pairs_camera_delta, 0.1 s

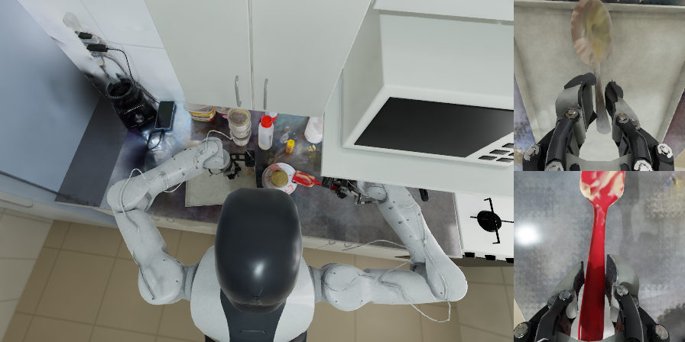R 322 70 1049, -39 12 91, 35 -90 27, 24. L -94 10 1138, 29 31 91, 12 93 -36, 10. Camera 1126, -1 -36 -93

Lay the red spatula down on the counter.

R: position x=+4 y=+1 z=+6 rotation rx=+0.4 ry=-0.9 rz=+2.5 grip=-24 | L: position x=-33 y=+8 z=-2 rotation rx=+0.0 ry=-0.4 rz=-3.0 grip=-10
